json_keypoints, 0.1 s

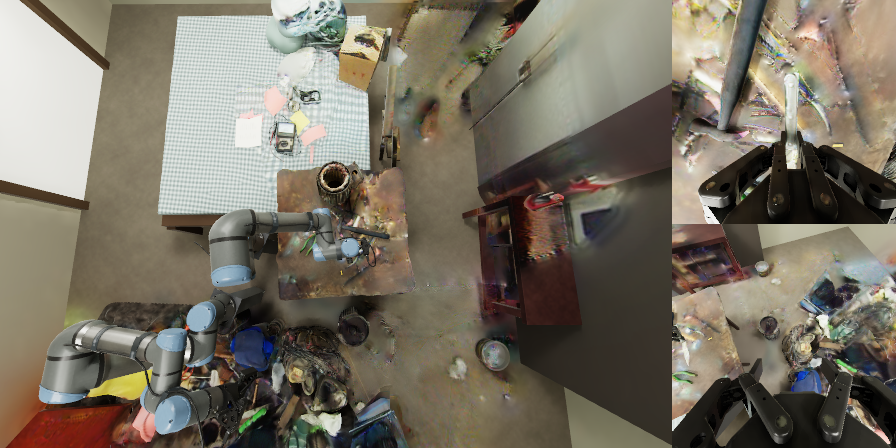R 373 -259 432, 49 -2 -87, -1 -100 2, 87. L 514 323 63, 0 0 -100, 52 -86 0, 18. Camera 480 245 1391, -5 14 -99, 94 35 0
{"right": {"points": [314.2, -257.2, 536.0, 373.7, -205.8, 430.6, 373.1, -313.1, 432.6]}, "left": {"points": [514.1, 323.4, 182.7, 523.4, 307.4, 62.6, 503.9, 339.5, 62.7]}}

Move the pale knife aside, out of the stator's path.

{"left": {"points": [526.6, 316.5, 182.7, 531.6, 308.0, 62.7, 521.2, 325.3, 62.7]}}
